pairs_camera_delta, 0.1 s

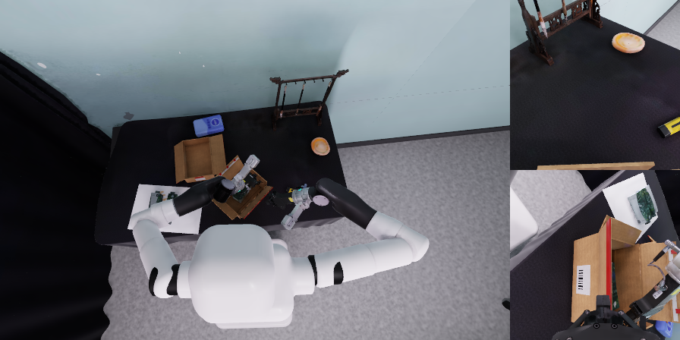R 61 141 1108, -76 22 61, -56 -70 -45, 0. L -3 29 1213, 48 -22 85, 73 64 -25, 0. Camera 1264, -1 -34 -94

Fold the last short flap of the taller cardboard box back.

R: rotation rx=+0.1 ry=-0.1 rz=+0.1 | L: position x=+14 y=-12 z=+5 rotation rx=+0.1 ry=+0.3 rz=-0.1
